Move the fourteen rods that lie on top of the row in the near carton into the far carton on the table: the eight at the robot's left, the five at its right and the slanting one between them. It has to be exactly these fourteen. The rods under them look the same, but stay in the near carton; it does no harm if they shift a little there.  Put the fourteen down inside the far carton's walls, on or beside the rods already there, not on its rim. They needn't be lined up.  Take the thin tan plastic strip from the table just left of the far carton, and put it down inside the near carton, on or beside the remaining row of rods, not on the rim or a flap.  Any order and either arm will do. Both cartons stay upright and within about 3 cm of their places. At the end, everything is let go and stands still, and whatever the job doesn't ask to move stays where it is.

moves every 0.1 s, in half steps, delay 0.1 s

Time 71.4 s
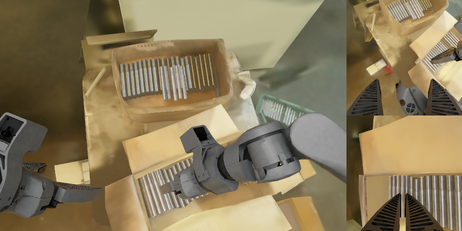C572 R504683261453588489582548530010e599591220 L458644263524596512591483462119e388547197 E500533

R512470497500500500505
R522436498
R532410497502502500500
R540394506511506495500
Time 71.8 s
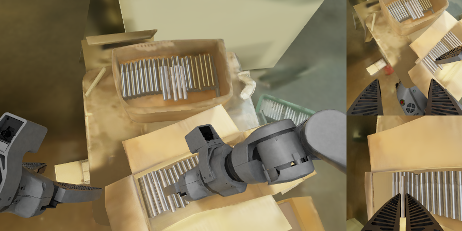C572 R508673259453588489582548530010e604587219 L458644263524596512591483462119e388547197 E500533

R543388516515512491500
R536410564519514490500
R534440606521514490500
R521466629519514492500
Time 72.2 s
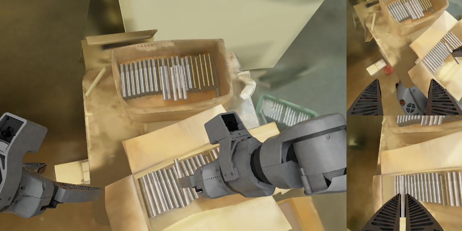C572 R516656270459591503588538528010e610578220 L458644263524596512591483462119e388547197 E500533

R514486638517514490500e463470545
R514496642517514490500e455470550
R509484650521512492500
R510492644519512492500
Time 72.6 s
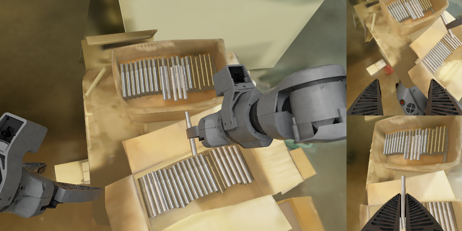C572 R520655299467593519593529522010e602574228 L458644263524596512591483462119e388547197 E500533

R509500634515512489500
R509504630515512489500
R505504629517510490500
R499536594511508493500
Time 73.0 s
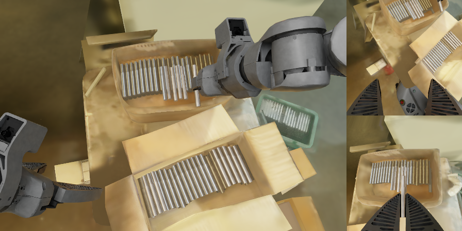C572 R524656327477592533597519516010e588574235 L458644263524596512591483462119e388547197 E500533

R488564561506504497500
R483586528
R481594506
R486572499
